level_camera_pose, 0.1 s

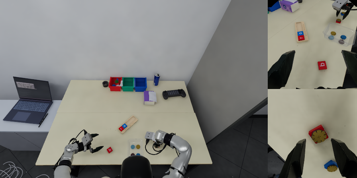R 164 987 334, 1 100 2, 38 -2 93, 44. L -219 865 312, 79 42 45, 51 -2 -86, 83. Camera 1029, 0 76 65, 100 0 0
R541747334501600502538498593044 L445716328579542545551498414083

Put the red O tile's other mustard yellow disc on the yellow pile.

R542749334501600503538497592045 L445716328579542545551498414084
